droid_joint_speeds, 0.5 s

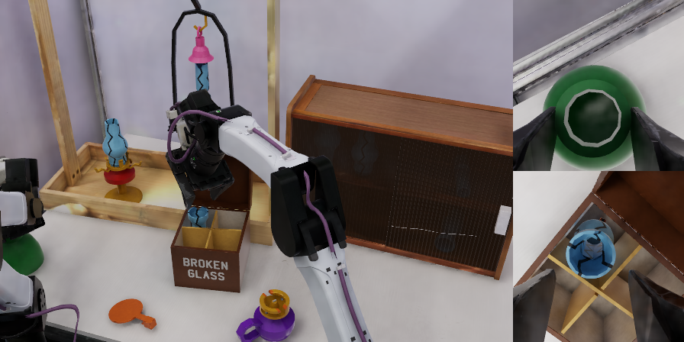R joints 50 129 128 -53 0 0, 351 114 168, 36 45 -82, 77 -64 -1, 56. L joints 26 59 21 0 -30 -19, 215 492 93, 40 74 -53, 87 -49 -2, 51. Camera -545 -301 884, 79 26 -55, 31 -95 0

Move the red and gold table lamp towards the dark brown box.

[0.00, 0.00, 0.00, 0.00, 0.00, 0.00, 0.35, 0.01, 0.00, 0.00, 0.00, 0.01, 0.01, 0.14]
